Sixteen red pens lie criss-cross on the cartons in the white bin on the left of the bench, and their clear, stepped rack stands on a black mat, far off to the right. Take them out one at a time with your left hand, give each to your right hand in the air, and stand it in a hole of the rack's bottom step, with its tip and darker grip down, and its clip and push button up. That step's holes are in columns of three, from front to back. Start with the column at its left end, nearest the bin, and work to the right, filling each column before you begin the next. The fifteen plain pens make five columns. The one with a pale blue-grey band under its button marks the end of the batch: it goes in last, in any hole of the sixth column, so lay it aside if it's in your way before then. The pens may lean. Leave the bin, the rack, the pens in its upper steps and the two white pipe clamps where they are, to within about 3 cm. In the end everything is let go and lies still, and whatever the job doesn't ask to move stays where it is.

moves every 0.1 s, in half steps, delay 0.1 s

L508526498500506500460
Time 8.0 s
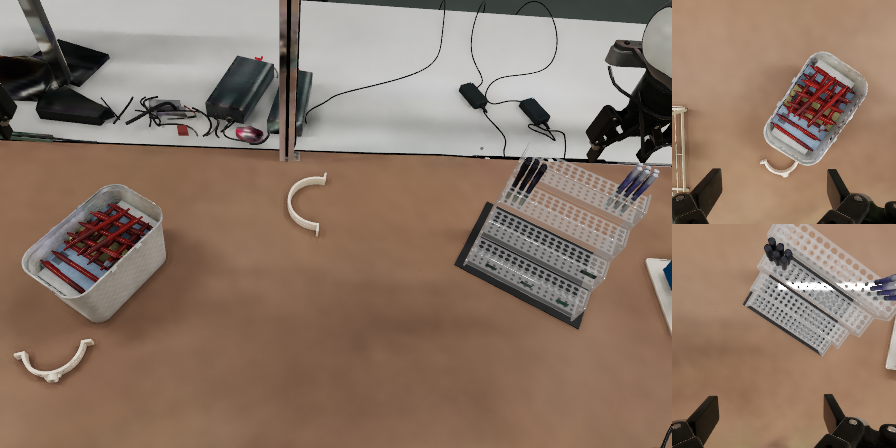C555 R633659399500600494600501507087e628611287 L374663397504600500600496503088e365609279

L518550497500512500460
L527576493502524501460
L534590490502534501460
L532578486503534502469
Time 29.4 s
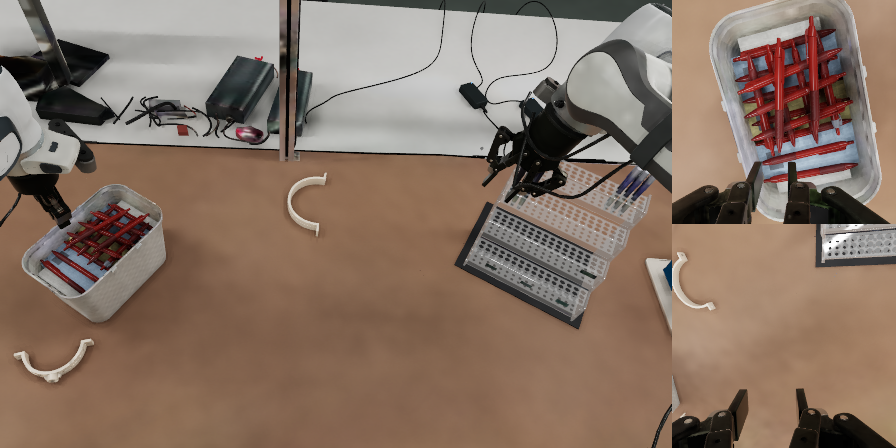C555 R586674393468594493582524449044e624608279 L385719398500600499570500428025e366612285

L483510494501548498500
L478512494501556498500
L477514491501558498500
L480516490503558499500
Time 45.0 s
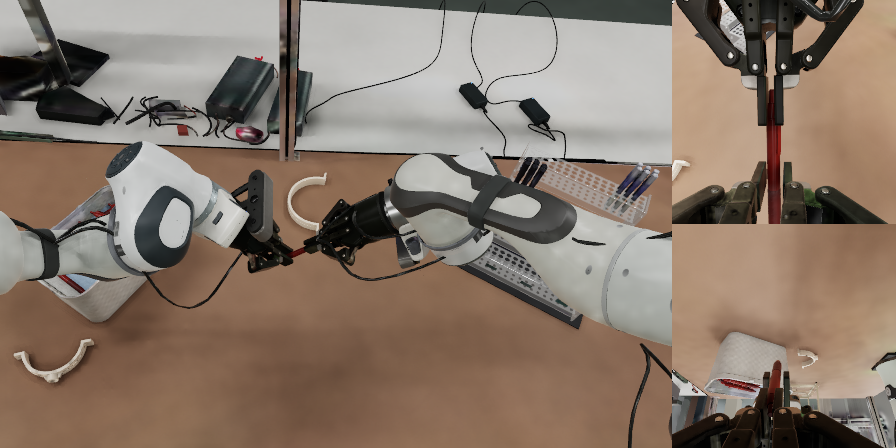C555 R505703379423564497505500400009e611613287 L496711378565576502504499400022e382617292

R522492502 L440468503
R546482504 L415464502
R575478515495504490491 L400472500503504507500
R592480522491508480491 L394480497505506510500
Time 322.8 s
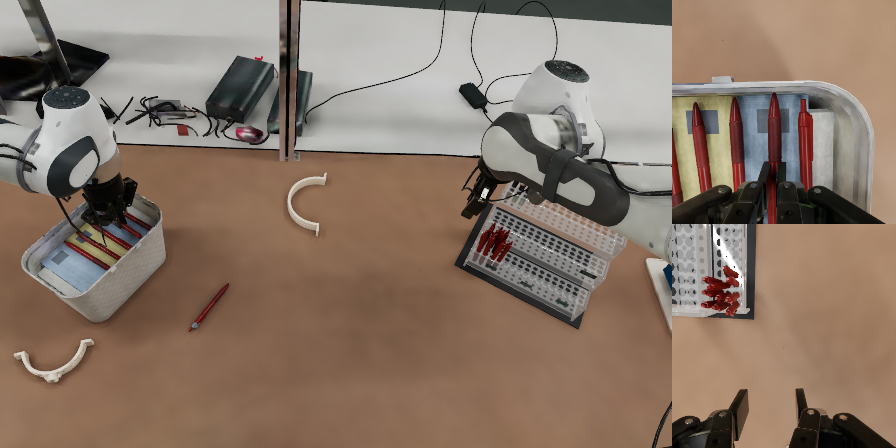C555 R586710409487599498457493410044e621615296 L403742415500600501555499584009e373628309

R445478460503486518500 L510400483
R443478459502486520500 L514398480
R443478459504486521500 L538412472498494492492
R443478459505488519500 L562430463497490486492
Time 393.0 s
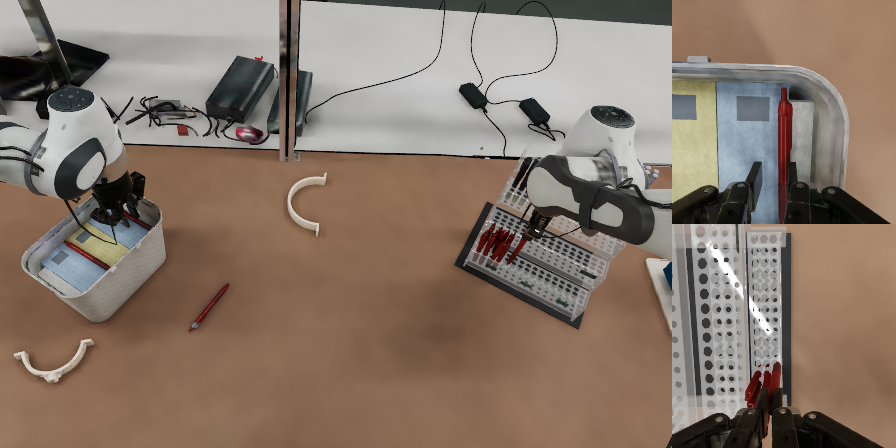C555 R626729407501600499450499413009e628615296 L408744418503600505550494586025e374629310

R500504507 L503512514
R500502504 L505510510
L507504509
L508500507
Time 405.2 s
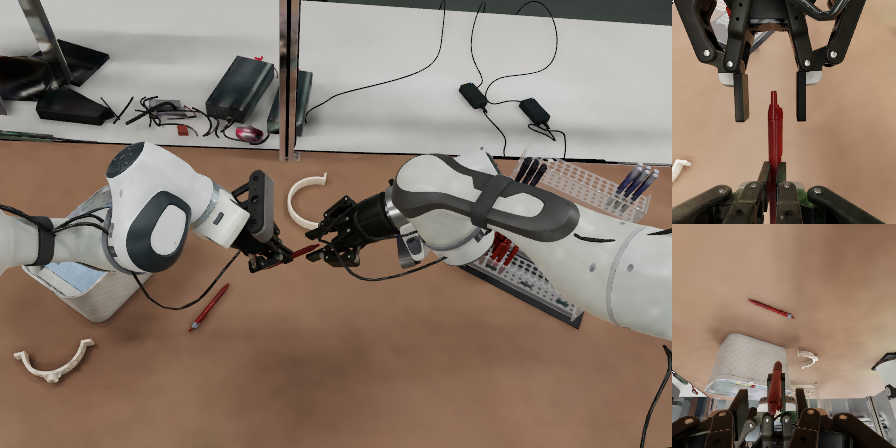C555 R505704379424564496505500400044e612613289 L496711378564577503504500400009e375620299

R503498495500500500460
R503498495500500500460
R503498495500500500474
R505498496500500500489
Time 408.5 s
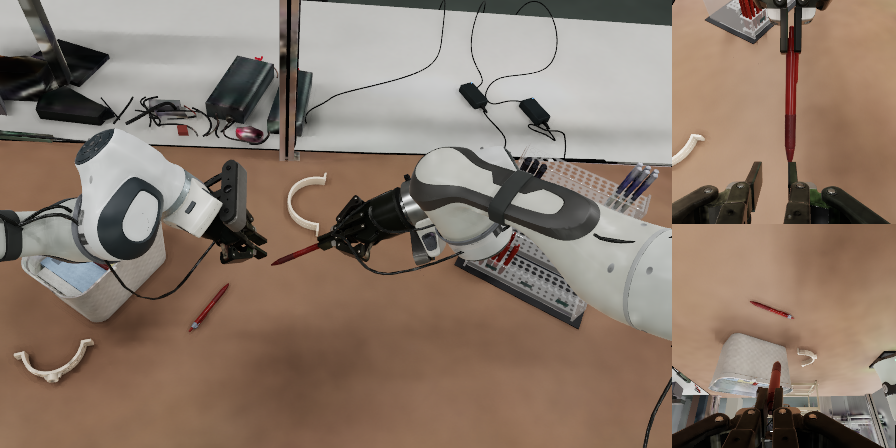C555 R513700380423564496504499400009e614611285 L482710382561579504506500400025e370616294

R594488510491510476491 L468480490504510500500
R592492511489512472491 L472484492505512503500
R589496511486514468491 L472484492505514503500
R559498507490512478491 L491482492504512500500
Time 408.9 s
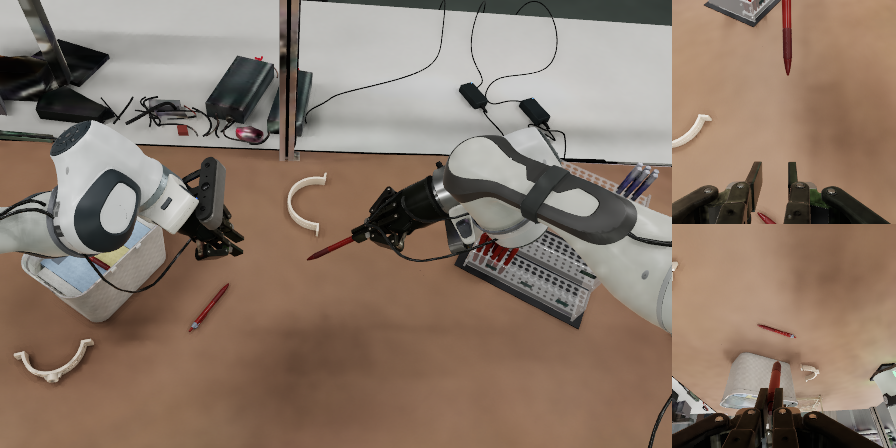C555 R530697382431573497500495400009e618609280 L470710383557582504503502400025e369614289

R561500511491512476491 L488484497506512501500
R566502514490514473491 L482486499505512503500
R583502517488516469491 L474490501506514506500
R561498515490512478491 L486488501506512506500
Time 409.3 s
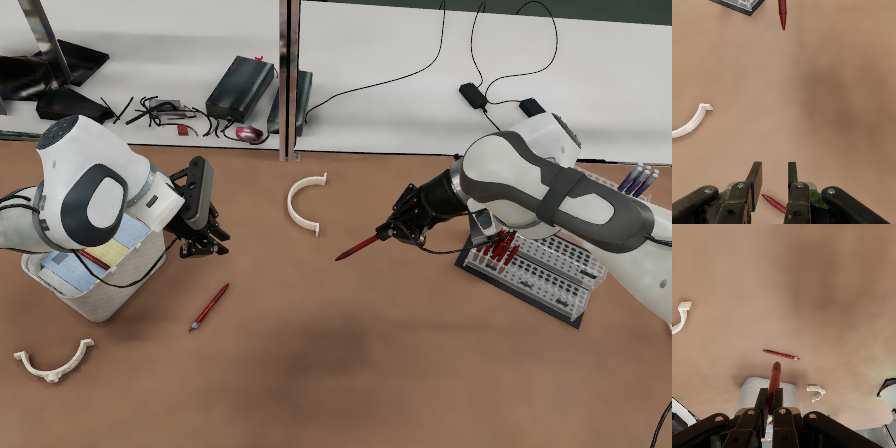C555 R541697383440580497493491401009e619608277 L464711383554584503500503400025e368613287

R560494520493514477491 L482490503508512507500
R565492523492514474491 L479490504508514507500
R577492527492516470491 L470494503508516510500
R555490526495514478491 L483490501506514506500
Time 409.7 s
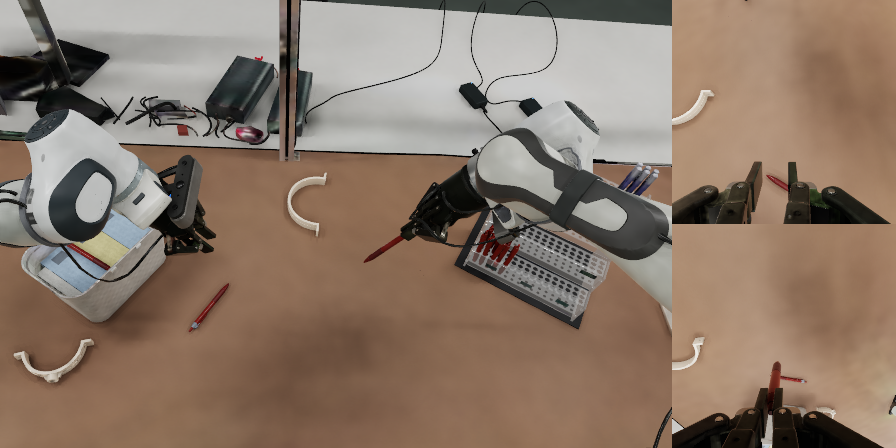C555 R551697384448586497487488402009e620608275 L457712385550587503497505400025e368612286

R557488530495514478491 L482490503506514506500
R566490530495516474491 L479492504508516507500
R578490533494518471491 L470494508508518510500
R554490530497514477491 L484492504506514506500
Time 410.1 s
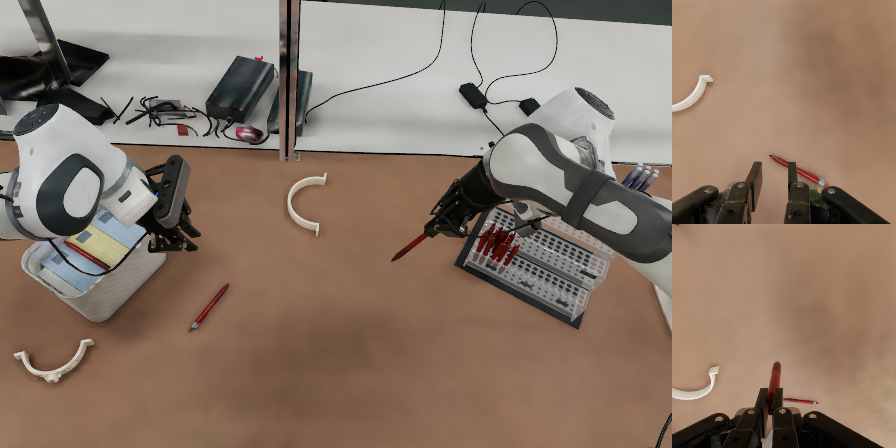C555 R564697386460592497478487403009e621608274 L449714386545589502492507401025e367612284

R558488532497514477491 L483490506506514506500
R565490532497516475491 L480492507507516509500
R579488536497518470491 L473494507508518510500
R556490531497514477491 L487490506506516506500
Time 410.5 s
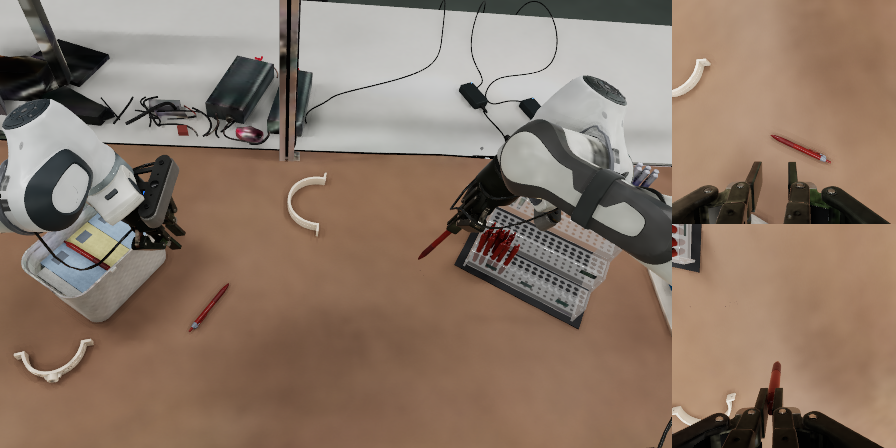C555 R575696388471596498470488405009e622607274 L441715387540592502488507401025e366611284

R559488533500516477491 L486490508506516506500
R565490535499518474491 L481492508505516508500
R580490538500520469491 L475494511507518509500
R556490536500514477491 L488490509506516506500
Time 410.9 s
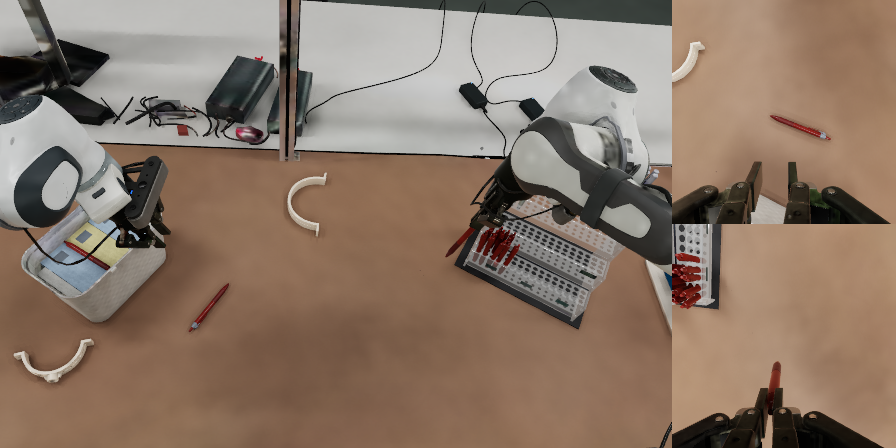C555 R586695390482598498461491408009e623607274 L433717389534594502484508402025e366611283

R557488537502514478491 L487490511506516506500
R565490539501516475491 L484490511506518506500
R579490543500518472491 L476492513505520508500
R555492540501514479491 L489490510504516505500
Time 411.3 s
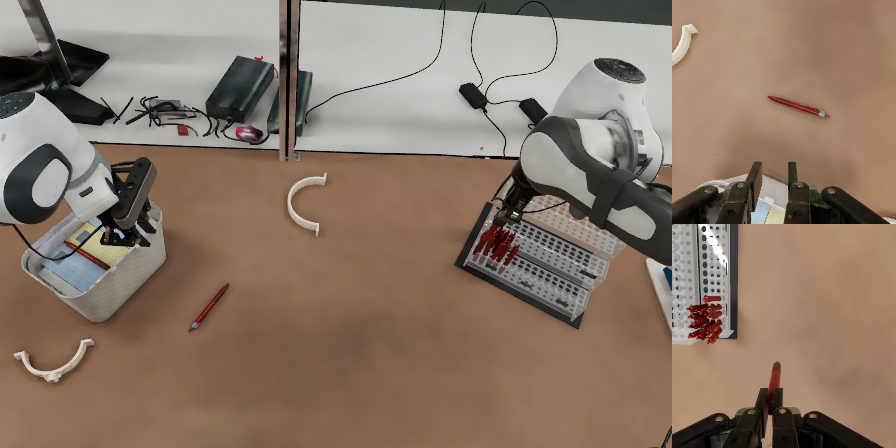C555 R598694391493600498454495411009e624607275 L426718390529596502479508402025e365611283

R558492544502510485491 L487490513504516505500
R563494547503506488491 L486490515504518505500
R578496549502506489491 L478490517505520508500
R558498547502504492491 L492488516504518505500
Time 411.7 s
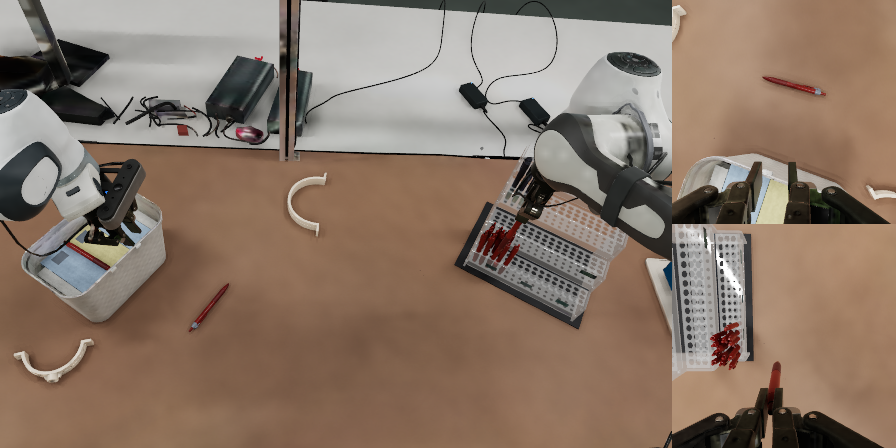C555 R608693393498600499450498414009e625607275 L418720391524597501475507403025e364611283

R560498548501500494491 L491488518504518505500
R565498551501498494491 L489488519504518505500
R577498554501496494491 L480490521503520507500
R560500552501496494491 L493488519502518504500
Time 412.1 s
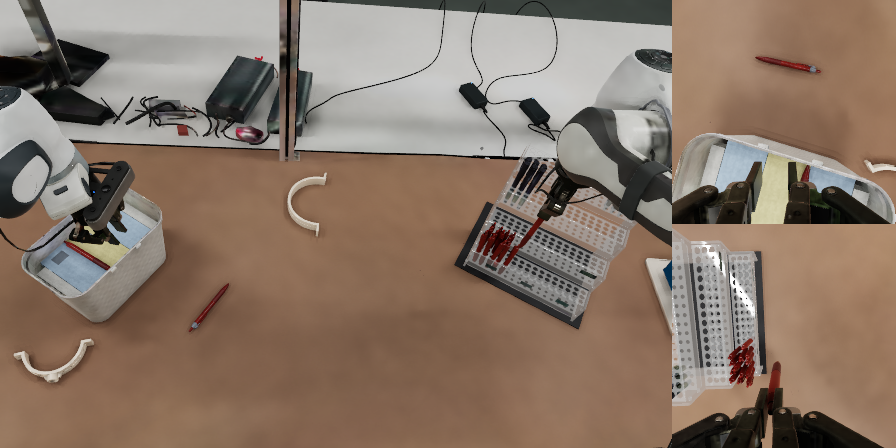C555 R617691394498600499448499415009e626607275 L412720392520598501471507404025e364611283

R562510556500496496491 L489490522502518504500
R565520558500496496491 L488492523501520505500
R575528561499496495491 L482494526503520507500
R557554565500496496491 L476496528503520507500
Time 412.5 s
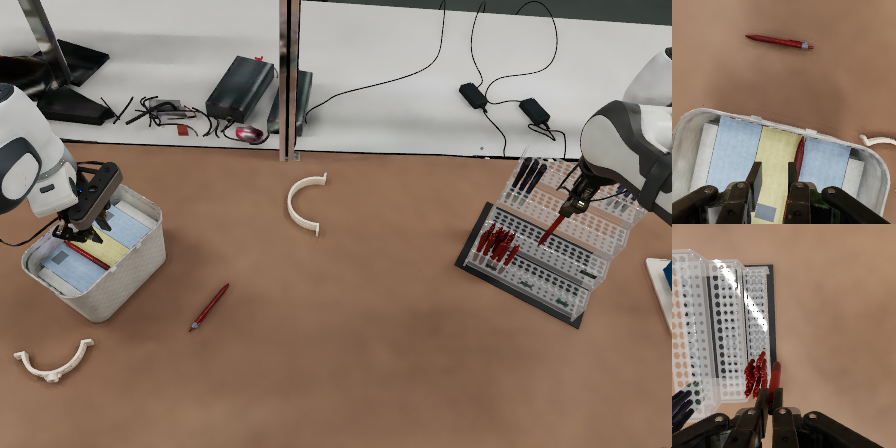C555 R630692396498600499448498415009e628608277 L402721393513599501466505406025e363611283

R534578567501496494491 L475500529501522505500
R511594567501496494491 L475502529500522507500
R495608562501494494491 L476502532500522507500
R488612556503494495491 L479504534501522505500
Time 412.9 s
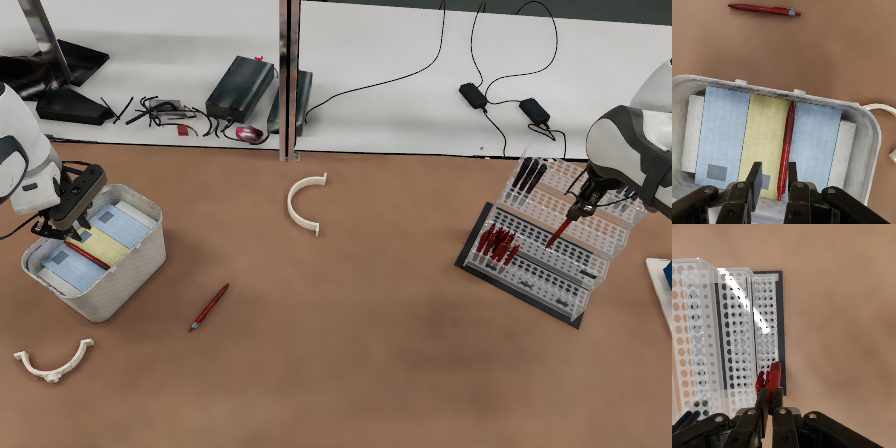C555 R634700400498600498448497415009e629609282 L393722394506600501461503408025e362611284

R484606551504494493491 L483506536500522504500
R483576544504494493491 L504506533498518499500
R484564539504496493491 L505508534498516499500
R484556539504496493491 L504508535499516497500
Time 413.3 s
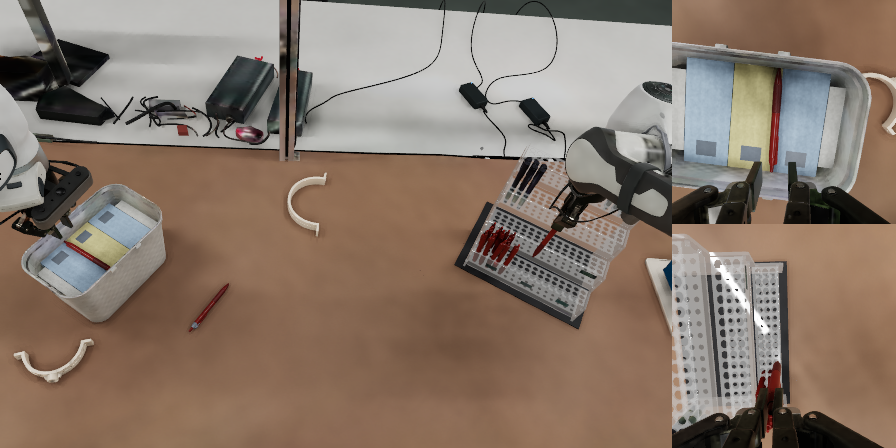C555 R634714403497600498449497414009e629611288 L384723395500600500457500410025e361612284

R484554539504496493491 L502508536499516497500
R485554537504498493491 L504508535499516497500
R485546537504498493491 L517506534499514495500
R487542537504498493491 L523506532499514495500
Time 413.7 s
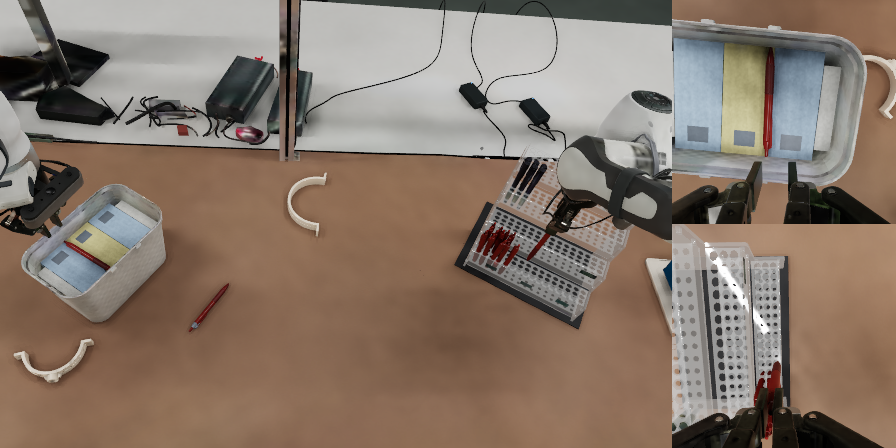C555 R633719403498600498449497414009e630612290 L378724397497600500455499411025e359612285

R487538537504498493491 L525504532500512493500
R486536536504498493491 L524504531500512493500
R486538536504498493491 L521506531500512493500
R486540536504500493491 L521506531500512493500
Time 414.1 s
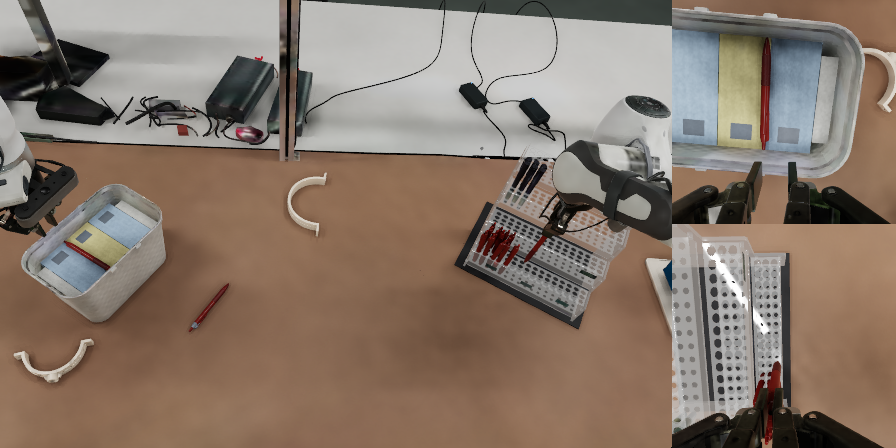C555 R632721404498600498449497414009e630613292 L376724397497600500455498411025e359613286

R486540536504500493491 L523506532500512493500
R487536534504500493491 L527506533500512493500
R487530534506500494491 L534504532500512493500
R488524532506500494491 L538504530500512493500
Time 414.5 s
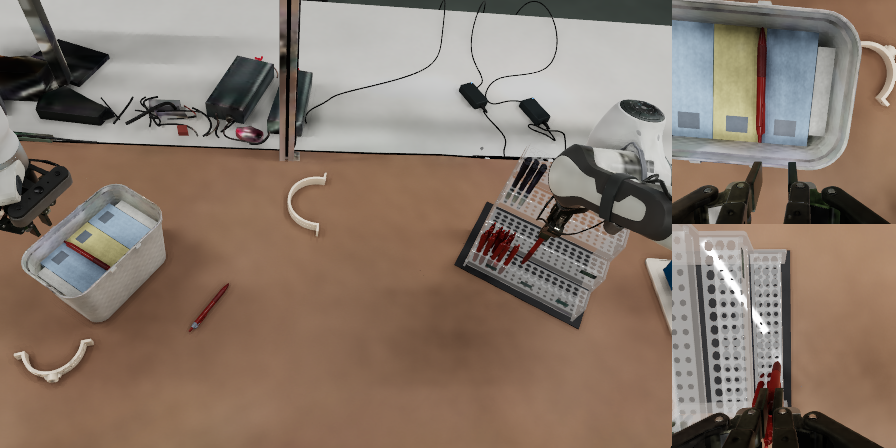C555 R632724404498600498449497414009e630613293 L373725397497600500454498411025e358613286

R488520532504500493491 L541502529500512493500
R489518531504500493491 L541502529500512493500
R489518531504500493491 L541502529500512493500
R488518528 L537504527501510494500
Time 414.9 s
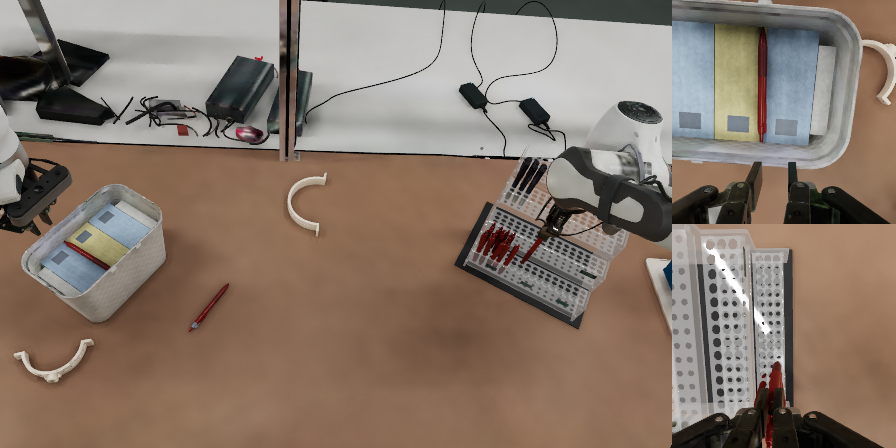C555 R632725405499600499449499414009e629614294 L374724398498600500452499412025e358613287

R491514523 L530504520500506496500
R497506517 L518504513
R502498513 L506500506
R505494508
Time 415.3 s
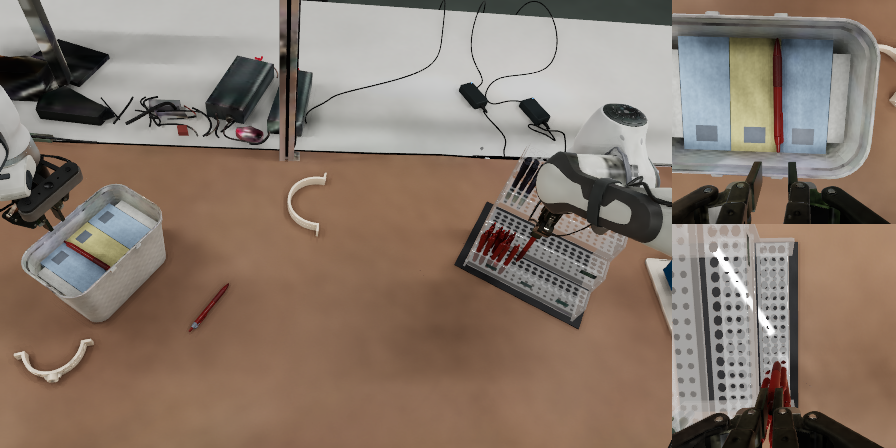C555 R630727408501600500450500414009e629615296 L379726402500600500450500414025e357615290

R503494502 L496496495
R504496498 L496496495
R503498495 L497496493
R504500493 L497496493
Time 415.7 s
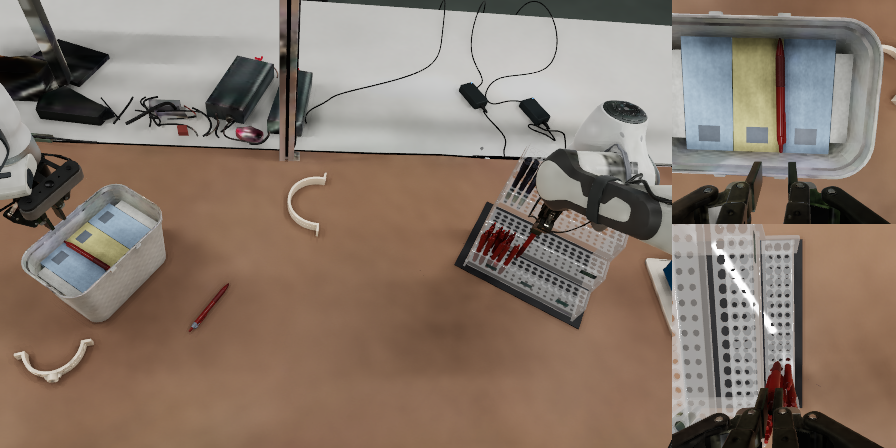C555 R630727409501600500449501414009e629615296 L379725402500600500450500414025e356615291

R504500493 L497496493
R503500495 L497496493
R502498497 L497496493
L497496493
L497498493
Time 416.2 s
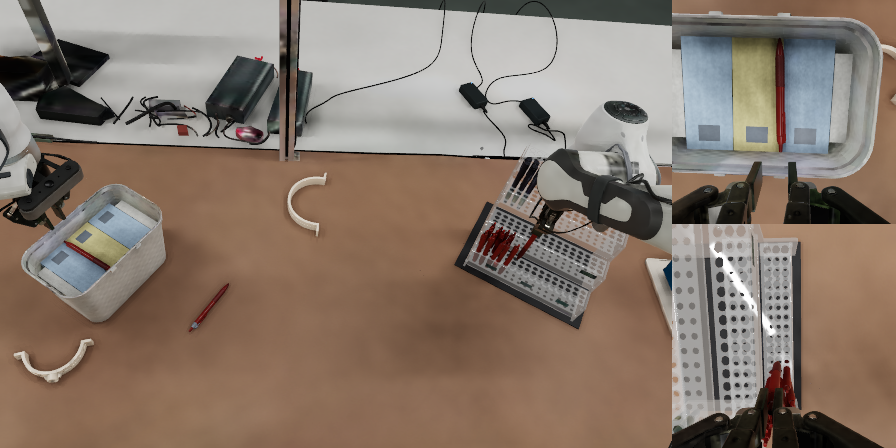C555 R631727408501600500449500414009e629615296 L379725402500600500450500414025e357615290

L499500495
L499502495
L499504497
hold
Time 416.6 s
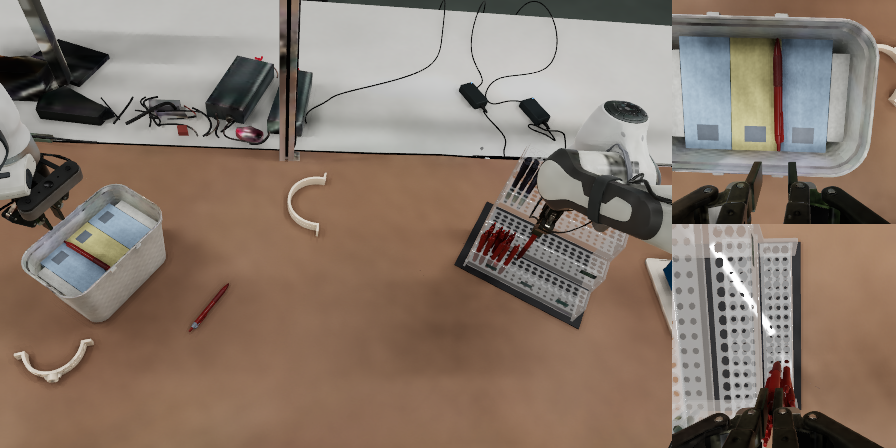C555 R631727409501600500449500414009e629615296 L378725401499600500450499414025e357615290

hold
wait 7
R496502500 L525512489
R495504501 L548526475
R492506502 L554528469
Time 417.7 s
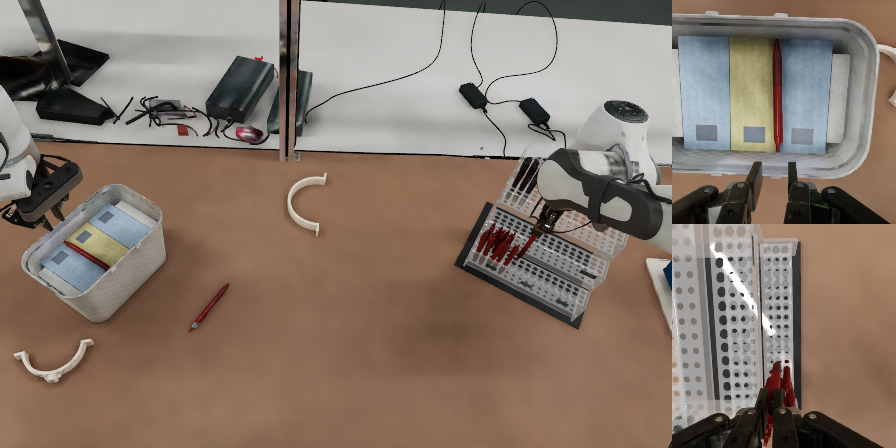C555 R631727409501600500449500414009e629615296 L380726400500600500450500413025e357615290

R489508503 L559542463
R487512506 L556546466
R487512506 L543542472
R486514508 L528544480
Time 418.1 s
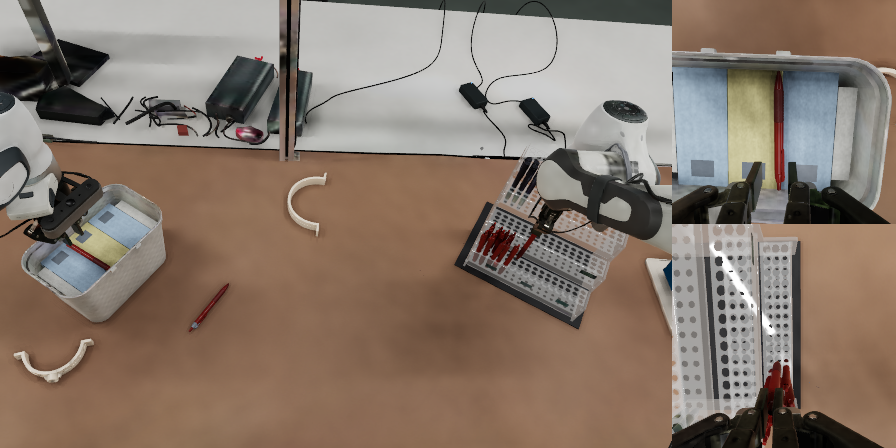C555 R630727409501600500450500414009e629615296 L388732396501600500450500413025e358614290

R488516509 L516544489
R487518511 L510544495
R488520512 L509542501
R488520512 L509540505
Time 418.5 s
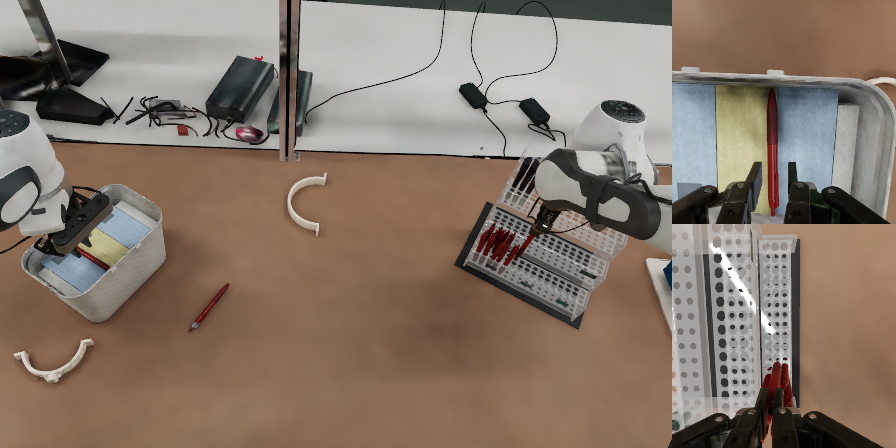C555 R629727408501600500450500413009e629615296 L390737393500600500450500413025e359615290

R490520513 L507538509
R489518514 L507534509
R488518516 L505534510
R488518516 L507532509
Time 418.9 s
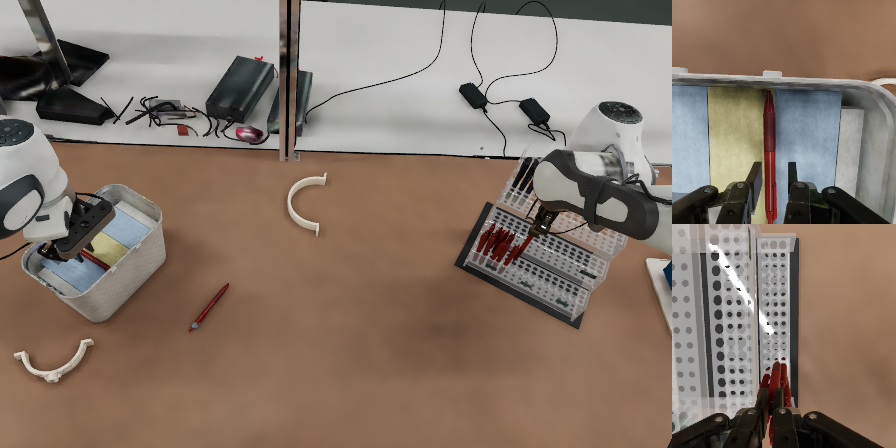C555 R629728408501600499450499413009e629615297 L390741393500600500450500413025e358616292

R487518518 L507532509
R490516517 L507526509
R491516518 L507520509
R491514518 L505516508
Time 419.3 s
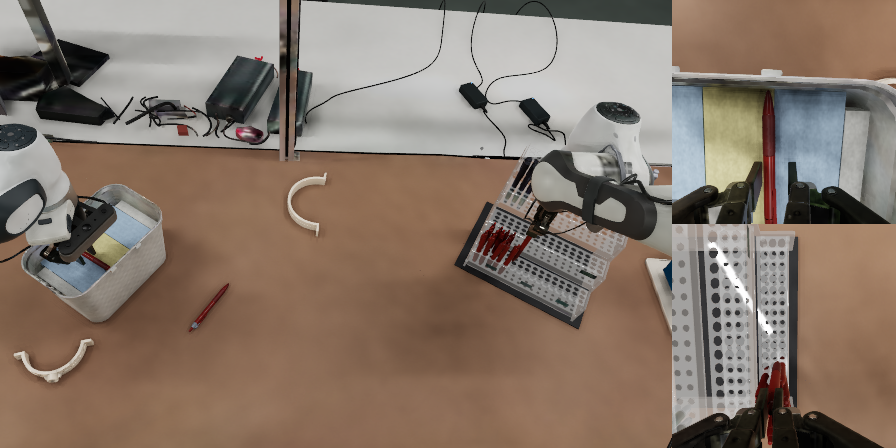C555 R628728408501600499451499413009e629616297 L390743393500600500450500413025e358616293

R491514518 L505514508
R492514516 L505512508
R496510511 L508512507
R499506506 L505508508
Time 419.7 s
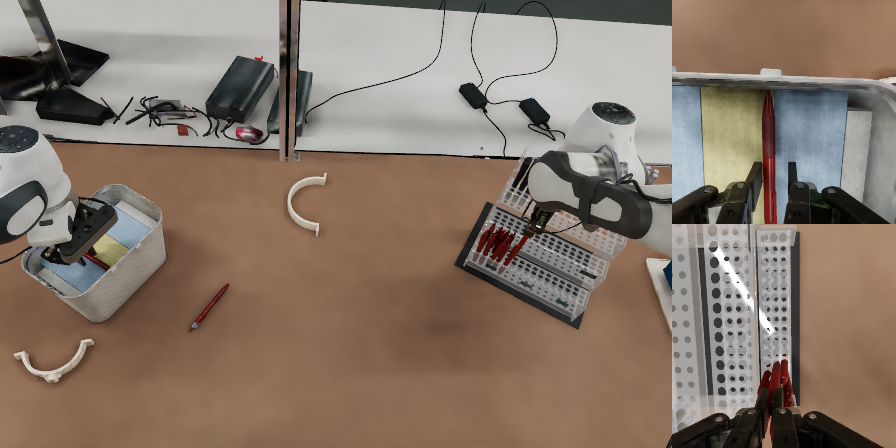C555 R627730410501600499450500414009e628616299 L391745393499600500450500413025e358617294

L503504507
R503496499 L500498507
R501496498 L500496507
R502496497 L500496504
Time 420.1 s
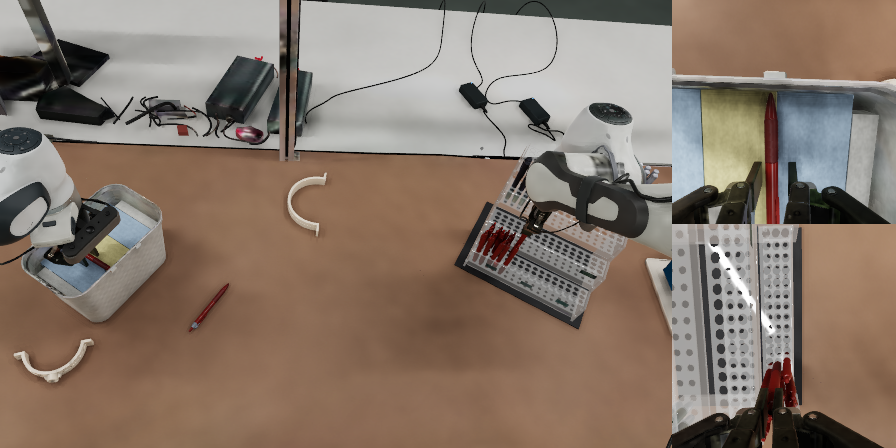C555 R627730411501600500449500414009e628617300 L391745394500600500450500413025e358618295

R502498497
R502498497
R502498497 L499500497
R502498497 L500500496
R502498497 L499500495
R502498497 L498500496
R502498497 L498500496
R502498497
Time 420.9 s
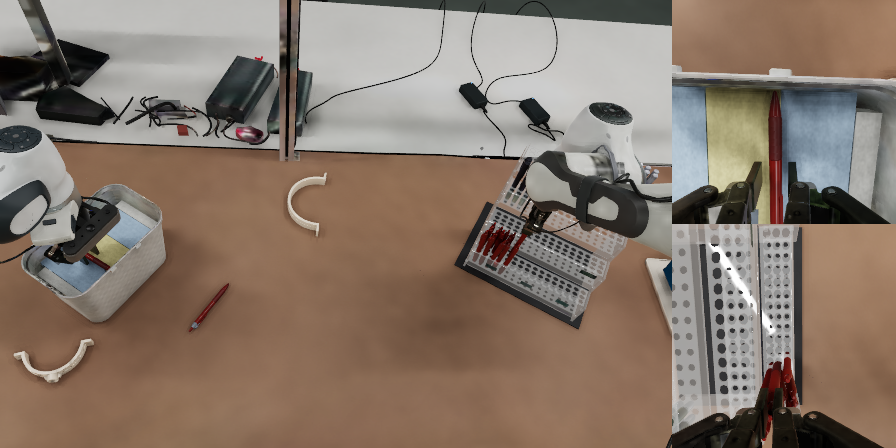C555 R627730411501600500449500414009e628617300 L391745394500600500450500413025e357618295

R502498497
R500498496
R500498496
R500506500 L500498500500500500475
R501516503502500501491 L500498500500500500475
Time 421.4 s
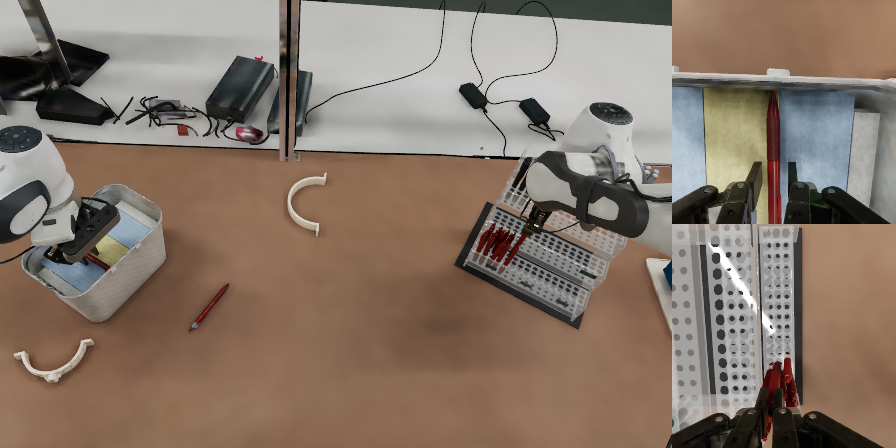C555 R627730411501600500449500414009e628617300 L391745394500600500450500413024e357618295

R501526503 L500498500500500500476
R499534502 L500498500500500500491
R499538502 L500498500500500500492
R498536503 L500498500500500500492
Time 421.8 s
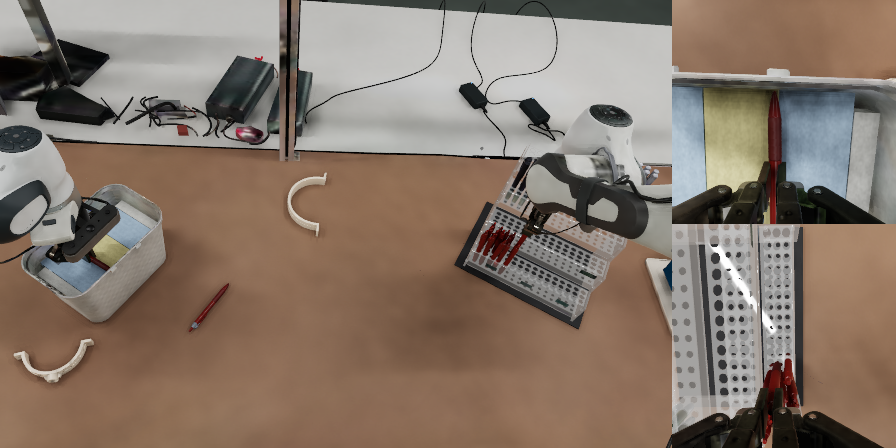C555 R627731411501600500449501414009e629617300 L391745394500600500450500413009e357618295

R498534503
R499534502
R498534499
R498536499499498502491
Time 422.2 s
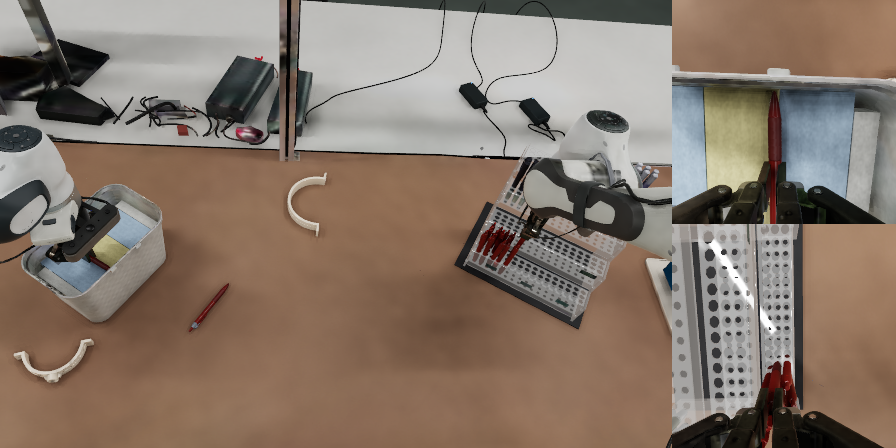C555 R627734410501600500449501414009e629618301 L391745394500600500450500413009e357618295

R498530499
R499524502
R498520503
R498518503
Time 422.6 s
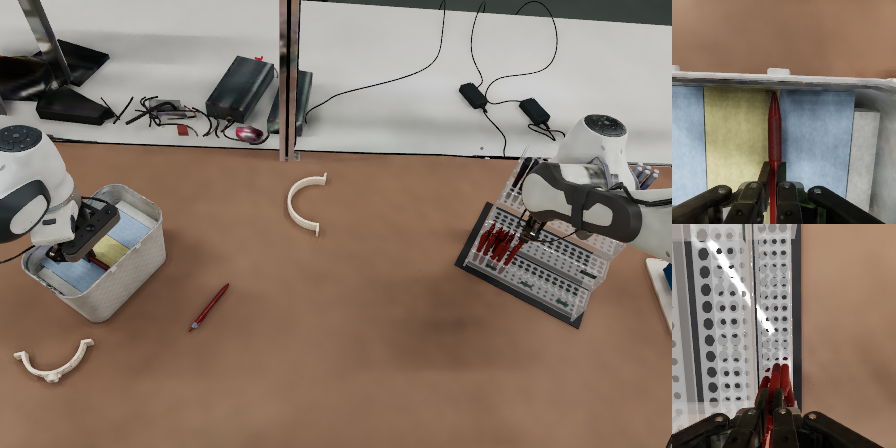C555 R627736410501600500449500414009e629618301 L391745394500600500450500413009e357618295

R498518503
R498516503
R498512503
R499506502
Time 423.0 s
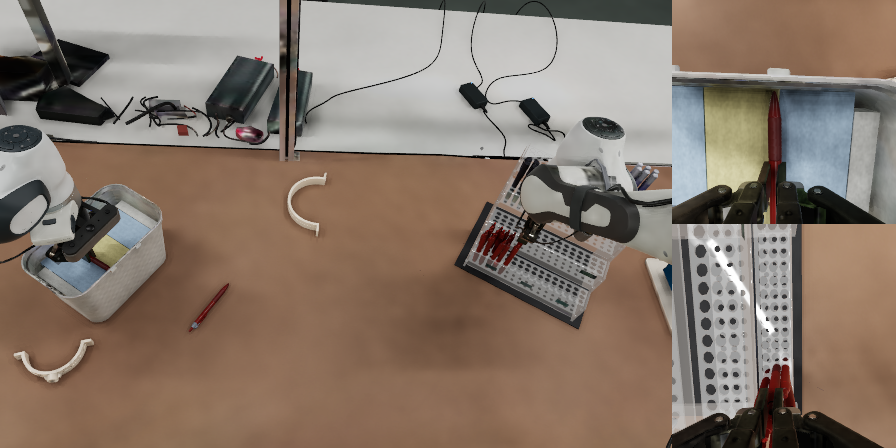C555 R627738410500600500449500414009e629618302 L391745394500600500450500413009e357618295

hold
R499496502
R499494502
R499494502
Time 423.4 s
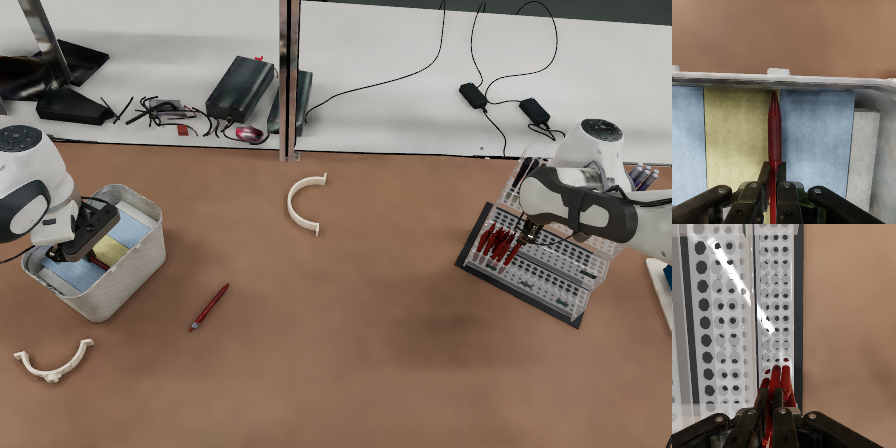C555 R627739410500600500450500413009e629619302 L391745394500600500450500413009e357618295

R499494502
R499494502
R497494501
R497494501
R497496501
R498496499
hold
R499498497500502500535 L500470500
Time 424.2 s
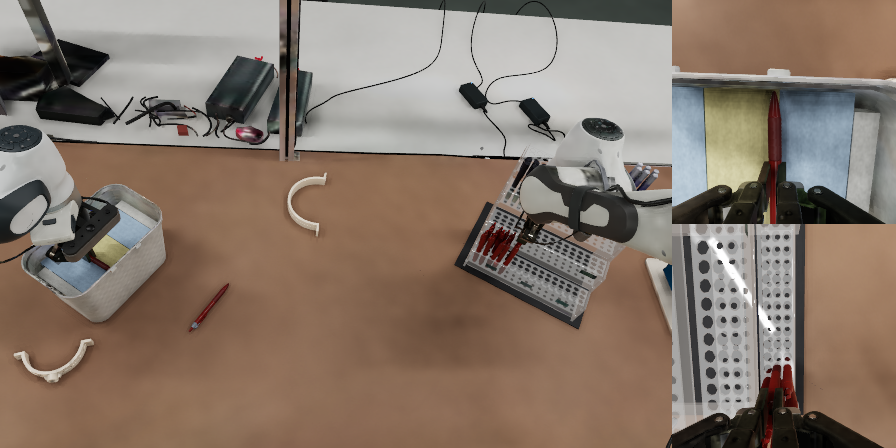C555 R627738411500600500450500413009e629619302 L391745394500600500450500413009e358617295

R499498497498502499535 L500440500
R499498497498500499535 L500422500
R499498497498500499523 L508404495501498498492
R499498497498500499510 L515400490500496496492
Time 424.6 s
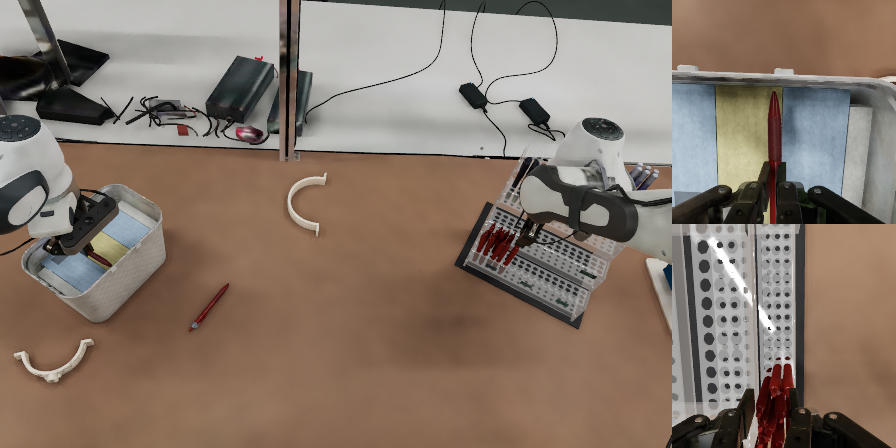C555 R627738411500600500450500413038e629619302 L391738395498600500450499413009e359616293

R499500497 L521398489500494496492
R499484497 L537418485500478493492
R499468497 L553438485500464488492
R490450497 L558462486499452486492
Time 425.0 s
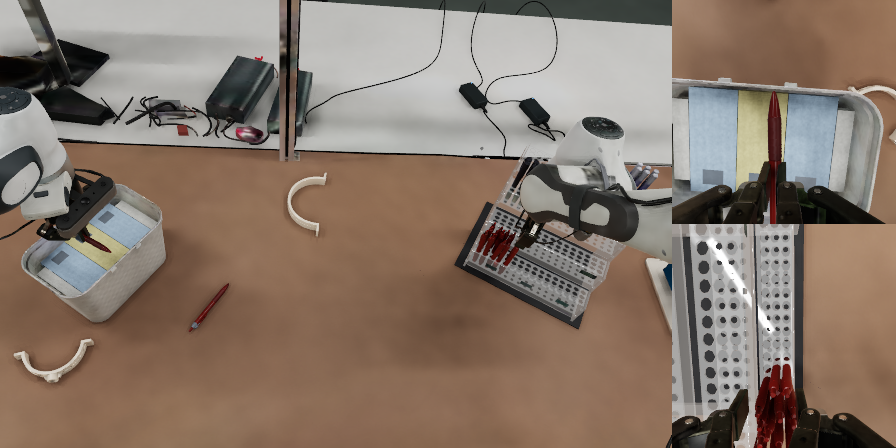C555 R627737411500600499450500413043e629618302 L395723393500600501457500409009e363612285

R484440492 L559478487498446485492
R468440488 L556486489495444485492
R456444483501500503500 L553488490495442485492
R446452481501500505500 L553488490495442485492
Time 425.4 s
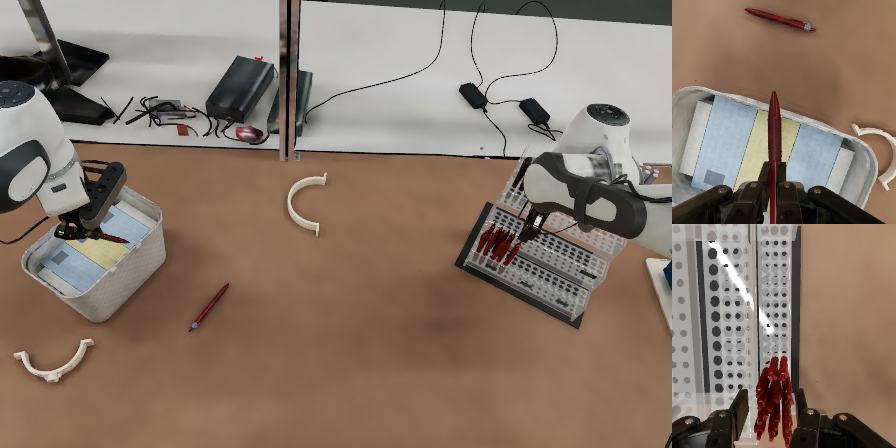C555 R624728410500600499451500413043e628616298 L403720392505600500483501401009e365611283

R440460480499498509500 L554486492495442485492
R437468476500496512500 L554486492495442485492
R436472475499494513500 L554486492495442485492
R437476474501490514500 L552488494495442485492
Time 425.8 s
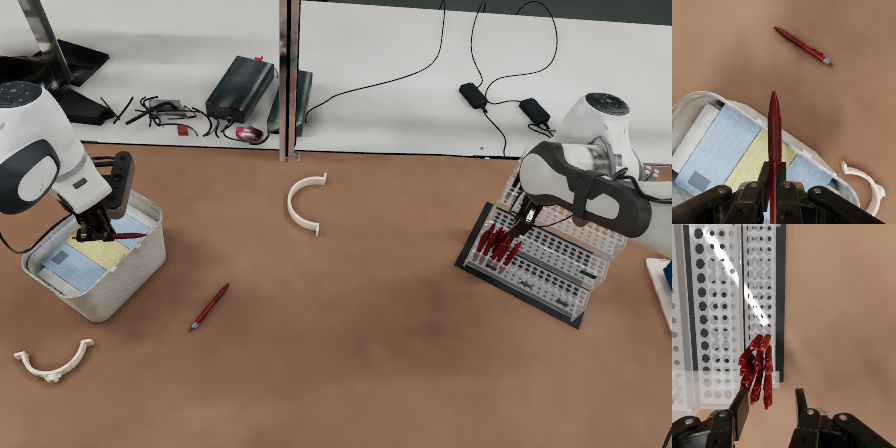C555 R615722408495600499453497412043e626614295 L411719390510599499511498401009e366611283

R438478472500488516500 L554488495495442485492
R437480469501488517500 L553490497495442485492
R438482467501488517500 L554490500496440484492
R438484467502488515500 L553490501494440483492
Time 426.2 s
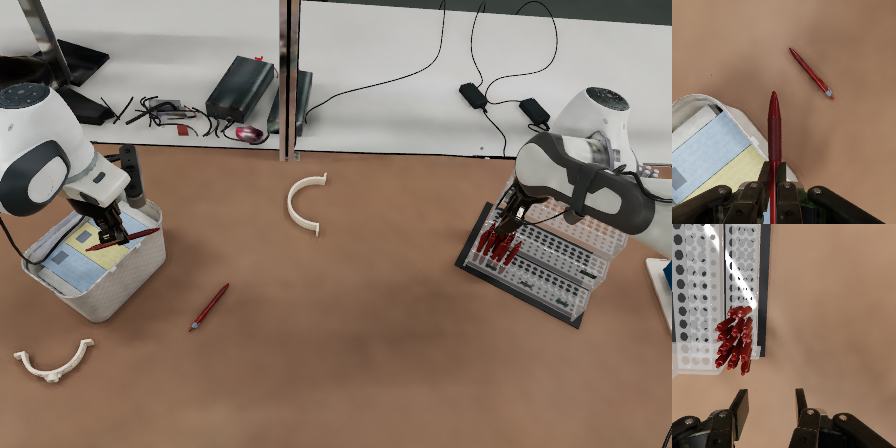C555 R606719406487599499457493410043e626613293 L417718389514599499535494407009e367611283

R437484465502488515500 L553492501493440484492
R437484465502488515500 L551492500493442484492
R437484465502488515500 L553494501492442486492
R439486466502490515500 L553494501490442485492
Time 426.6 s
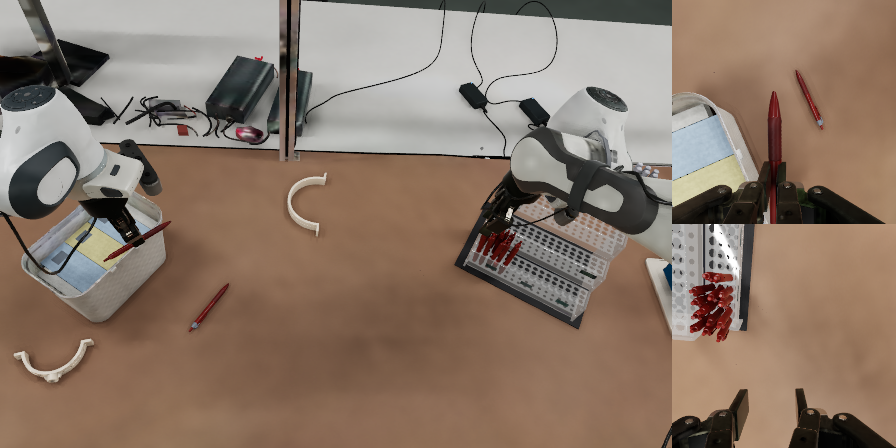C555 R594715403477597498465490407043e625612290 L425717387521598499562486423009e368611283

R439486466502490515500 L553496501490442485492
R441486467504490516500 L555496502490442482492
R441486467505490515500 L554496504489442484492
R442484465505490515500 L554498504487442483492
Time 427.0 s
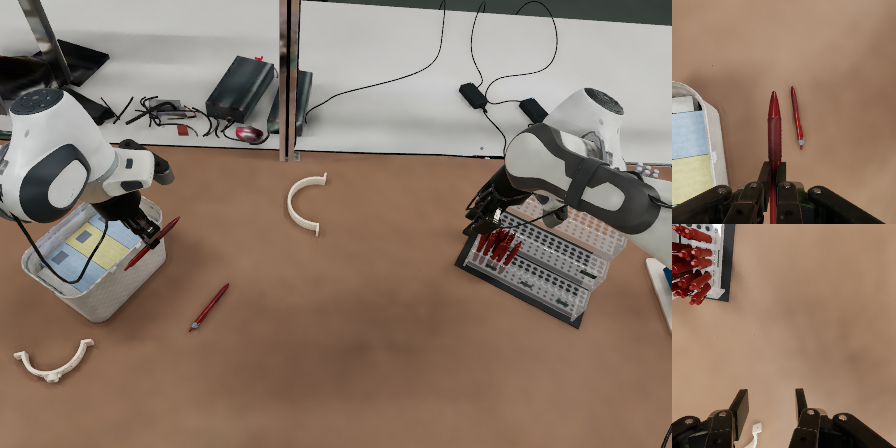C555 R584712400468595497471487405043e624611287 L433716386526597500580479444009e369611282

R441484467505490515500 L554500504487442483492
R442486468505490515500 L552500506487442483492
R442486468505490515500 L552502506484442484492
R444488469505490515500 L552504506483442482492
